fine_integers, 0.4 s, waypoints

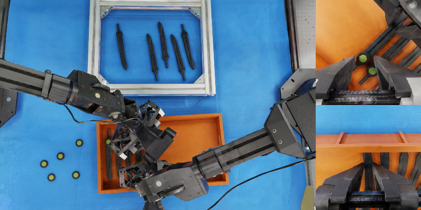R -187 2 18, 12 0 -99, -7 100 -1, 12. L -108 12 31, -27 -33 -91, -76 65 0, 29. Camera -162 16 787, 19 -4 -98, 1 -100 4
-18686,188,1809,-1107,30242,-14,1217,-10790,1226,3067,11447,-24834,2605,2881

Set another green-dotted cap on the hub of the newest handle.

-18644,314,1908,-989,30279,-93,2717,-10086,1241,9478,11459,-24708,2827,2804
